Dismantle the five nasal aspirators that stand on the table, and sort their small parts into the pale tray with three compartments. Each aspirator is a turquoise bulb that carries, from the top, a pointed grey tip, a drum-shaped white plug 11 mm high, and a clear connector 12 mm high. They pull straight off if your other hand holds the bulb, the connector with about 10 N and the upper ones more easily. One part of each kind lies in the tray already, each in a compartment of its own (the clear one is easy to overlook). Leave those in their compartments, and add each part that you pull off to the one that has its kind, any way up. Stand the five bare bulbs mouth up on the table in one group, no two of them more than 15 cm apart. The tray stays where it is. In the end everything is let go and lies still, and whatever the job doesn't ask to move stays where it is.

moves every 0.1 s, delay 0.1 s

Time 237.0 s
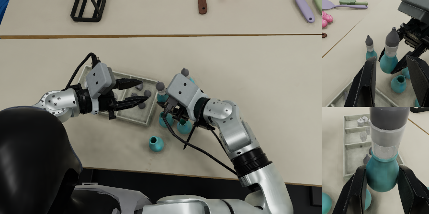C566 R468669325419536546549501587029e521651261 L466652323587538530533499406032e400656288

R495500501 L520503508
L516503508
L512504506
L506503503
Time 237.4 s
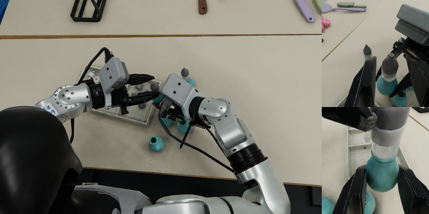C566 R467670325418537544548501588029e520651262 L471652325587539530533499406032e404656290

L503502502
hold
hold
hold
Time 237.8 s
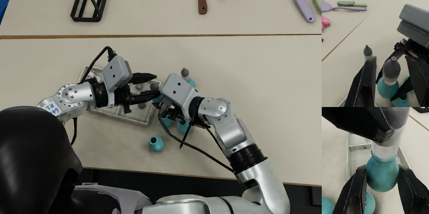C566 R467669325418536544548501588029e520652262 L472653326587539530533498406032e405655291

hold
hold
hold
hold
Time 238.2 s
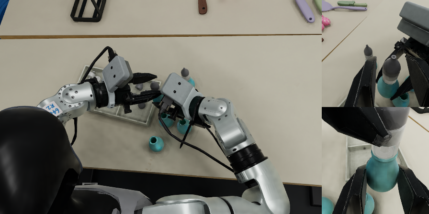C566 R467669325418536544548501588029e520652262 L472653326587539530534499406032e405655291

L500500500500500500468
L500500500500500500468
L500500500500500500482
L500500500500500500483
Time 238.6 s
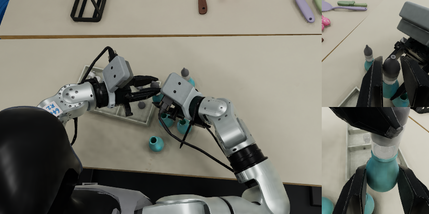C566 R467669325418536544548501588029e520652262 L472653326587539530533499406018e405655291

L500500500500500500483
L500500500500500500483
L500496500
L500491500
L500487499
L499483500
L499486499
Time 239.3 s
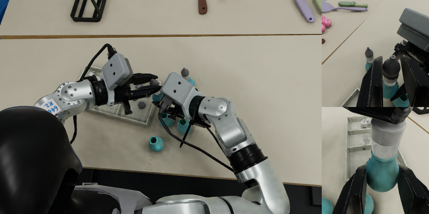C566 R467669326418536545548501588029e520652262 L472650326586540531534500406018e406654292

L499491498
L484498498
L469503497499499501490
L460525499499496502490
